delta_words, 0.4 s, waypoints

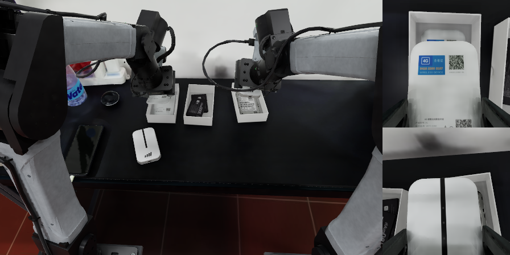R 141 451 524, -14 77 62, 99 17 2, 62. L -104 478 514, 6 92 40, 100 -5 -3, 62. Camera 563, -2 78 63, 100 3 0

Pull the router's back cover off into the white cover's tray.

R right 19 down 36 near 2 tipnear 5 ccw 2 tipright 10 close 41 L left 3 down 15 away 4 tipnear 1 cw 1 tipleft 3 close 40
